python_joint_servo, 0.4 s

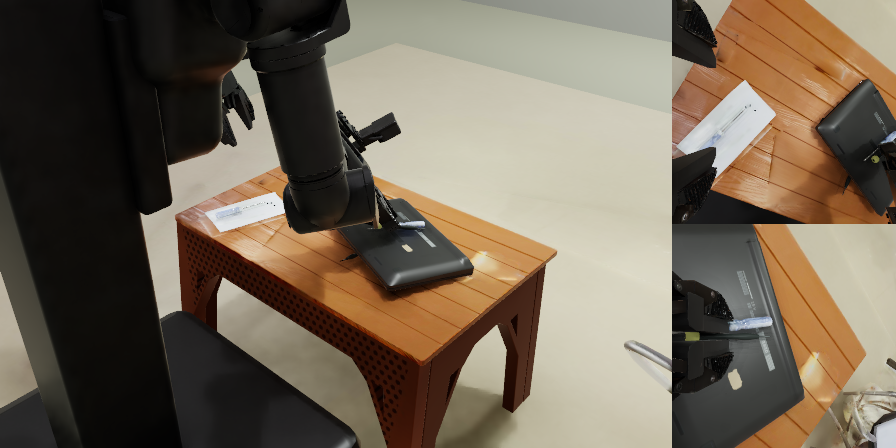R joints -11 -9 45 -92 -66 2 -88, 404 -105 65, 42 -39 -82, -67 -74 0, 8. L joints 9 51 -8 -133 -8 62 -62, 331 257 157, 19 -36 -91, -88 -47 0, 82. Camera -545 -827 800, 62 58 -53, 68 -74 0
right.servo_j([-0.187, -0.164, 0.787, -1.614, -1.153, 0.035, -1.533])
right.gripper.move(0.008)
left.servo_j([0.162, 0.898, -0.144, -2.316, -0.137, 1.077, -1.073])
left.gripper.move(0.082)

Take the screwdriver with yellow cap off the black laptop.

right.servo_j([-0.182, -0.173, 0.725, -1.699, -1.164, 0.117, -1.567])
right.gripper.move(0.000)
